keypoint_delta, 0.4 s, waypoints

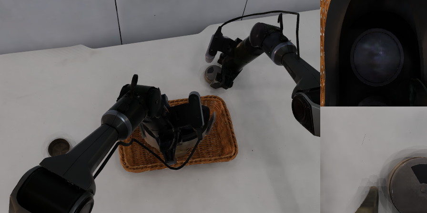R 172 904 588, -37 92 13, 33 0 95, 81. L 40 809 339, 33 94 4, 11 0 -99, 15. Camera 926, 0 89 47, 100 0 0

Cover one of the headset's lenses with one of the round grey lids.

R498500500501500505498499496 L500500500499500516502500486
